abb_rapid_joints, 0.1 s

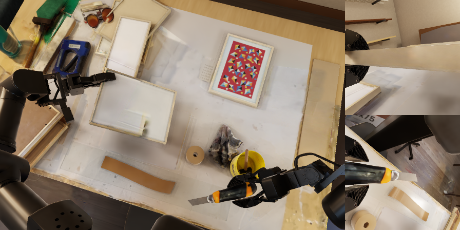R joints -124 -78 134 -134 -41 4 64, 226 -129 191, -38 58 -72, 83 55 1, 40. L joints -37 65 -33 -55 -74 -66 41, 500 389 145, 58 -78 -26, -1 31 -95, 16. Camera 167 52 1007, 29 9 -95, 29 -96 0
T_ROB_R: MoveAbsJ [-123.9,-78.2,133.5,-134.0,-41.3,4.1,64.4], vmax, fine, tool0;
T_ROB_R: g_MoveTo 39.7;
T_ROB_L: MoveAbsJ [-37.4,65.5,-32.7,-54.5,-74.1,-65.8,40.6], vmax, fine, tool0;
T_ROB_L: g_MoveTo 15.9;

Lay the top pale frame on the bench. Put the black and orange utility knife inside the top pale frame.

T_ROB_R: MoveAbsJ [-121.3,-76.8,130.3,-137.2,-43.5,8.4,60.4], vmax, fine, tool0;
T_ROB_R: g_MoveTo 0.0;
T_ROB_L: MoveAbsJ [-39.3,65.8,-34.7,-56.2,-79.2,-67.2,44.2], vmax, fine, tool0;
T_ROB_L: g_MoveTo 0.0;
